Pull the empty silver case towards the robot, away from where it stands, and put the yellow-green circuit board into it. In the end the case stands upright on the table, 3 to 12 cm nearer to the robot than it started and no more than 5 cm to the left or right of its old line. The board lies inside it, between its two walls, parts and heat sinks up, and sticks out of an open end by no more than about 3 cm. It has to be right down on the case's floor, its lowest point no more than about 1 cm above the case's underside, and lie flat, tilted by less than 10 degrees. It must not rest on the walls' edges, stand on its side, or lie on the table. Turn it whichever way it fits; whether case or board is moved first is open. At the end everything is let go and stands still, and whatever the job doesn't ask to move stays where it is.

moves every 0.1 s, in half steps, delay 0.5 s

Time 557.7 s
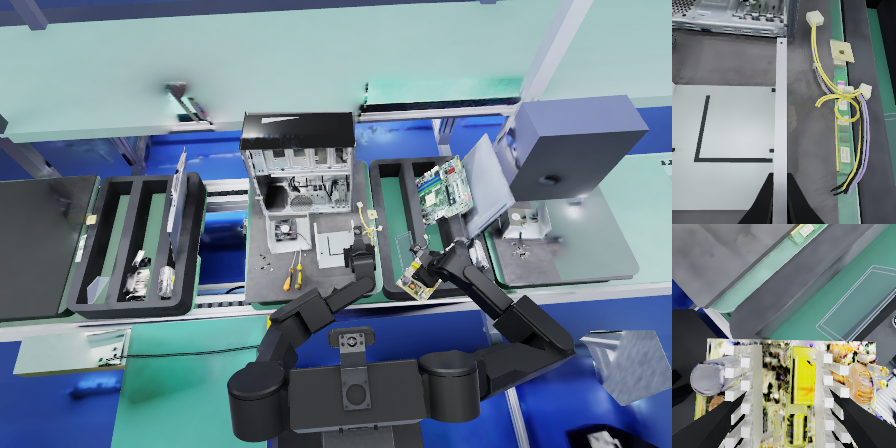C560 R560812388462588528561501580048e635760320 L510817411490571570599500514008e455792341

L507500495
L505500494
L504500496
hold
hold
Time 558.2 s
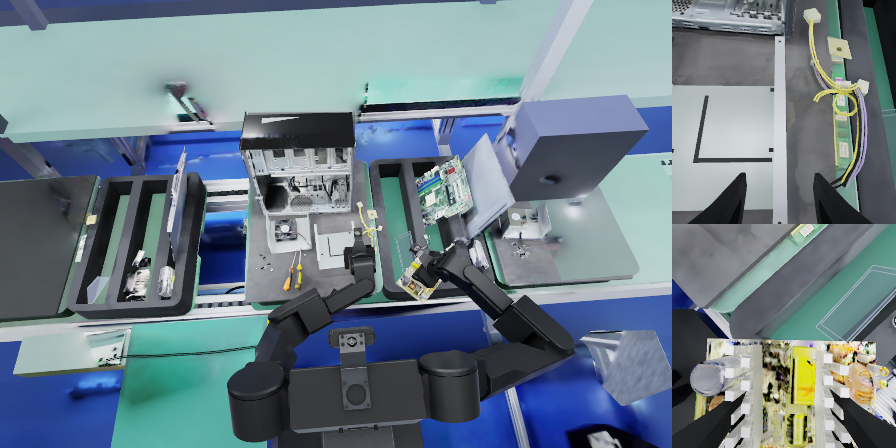C560 R560812388462588528561501580048e635760320 L510817410491571570599500512044e454792341

hold
L503486486500500500506
L505472472500500500506
L500452464502502500513
L486440462506502501511
L486450481508504501506
R488500499500496500490 L465472490506504501505e461508488
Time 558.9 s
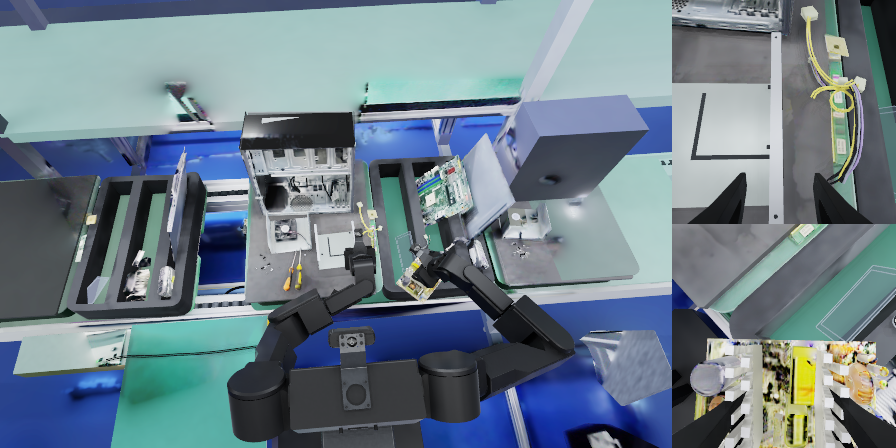C560 R560812388462588528561501580048e635760320 L511817409491571570599500513045e454792341

R476500496498492500490 L439484492506500501505e443524468
R466498495500492502490 L421498488
R444498494500488504490 L420498492504498500500
R425502486500482504490 L426488497506500499500
R415500487502480504490 L425492490504500498500e432516459
